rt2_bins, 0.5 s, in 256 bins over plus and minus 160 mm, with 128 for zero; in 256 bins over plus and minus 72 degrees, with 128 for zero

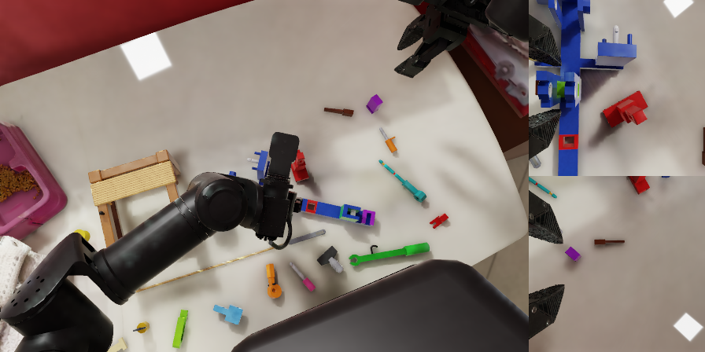R 488 -387 200, 13 22 -97, 86 -52 0, 49. L 315 -49 85, 23 -14 -96, -52 -86 0, 53. Camera 168 29 942, 23 -8 -97, -33 -94 0

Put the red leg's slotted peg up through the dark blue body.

0 128 128 128 128 128 128 120 133 126 100 128 128 128 111
